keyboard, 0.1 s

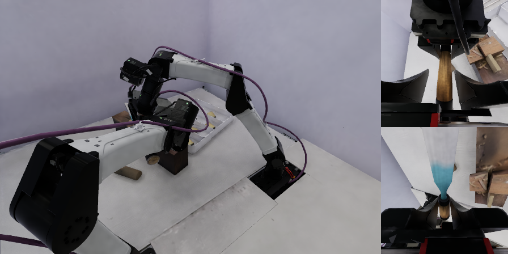R -170 442 558, -41 90 -15, 78 43 47, 27. L -153 440 512, -63 36 68, 76 44 48, 63. Camera 633, 0 60 80, 100 0 0

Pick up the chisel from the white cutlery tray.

R> x27 L> x1
